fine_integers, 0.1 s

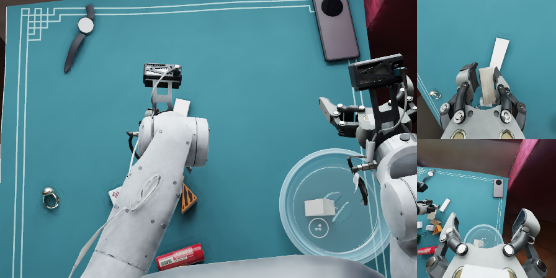R 461 -251 284, 82 10 -56, 14 -99 3, 121. L 491 71 60, 39 11 -92, -6 -99 -15, 31. Camera 185 6 1092, 25 -2 -97, -7 -100 0
46105,-25051,28394,-27301,-2215,-14604,12060,49102,7147,5973,-29463,1314,-5861,3100

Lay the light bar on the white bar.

46105,-25051,28394,-27301,-2215,-14604,12060,51495,5877,5963,-30204,2044,-6113,0
